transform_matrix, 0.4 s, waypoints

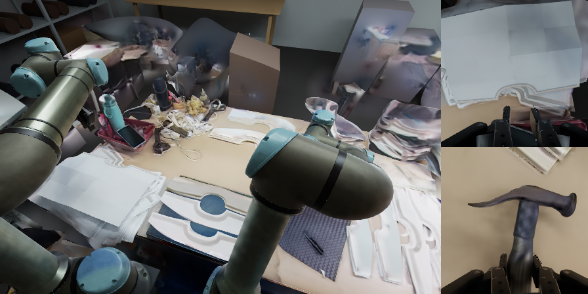R 628 -291 65, -2 0 -100, 59 -80 -1, 33. L 409 580 304, 2 0 -100, 18 98 0, 28. Camera -68 -112 866, 66 20 -72, 29 -96 0
right matrix: 0.804 0.594 -0.017 0.628 0.594 -0.804 0.003 -0.291 -0.012 -0.012 -1.000 0.065; gripper: 0.033
left matrix: -0.984 0.178 0.016 0.409 0.179 0.984 0.002 0.580 -0.015 0.004 -1.000 0.304; gripper: 0.028

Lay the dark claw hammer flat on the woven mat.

right matrix: 0.737 0.676 -0.004 0.541 0.676 -0.737 0.003 -0.319 -0.001 -0.005 -1.000 0.105; gripper: 0.000
left matrix: -0.984 0.179 0.015 0.409 0.179 0.984 0.003 0.580 -0.015 0.005 -1.000 0.304
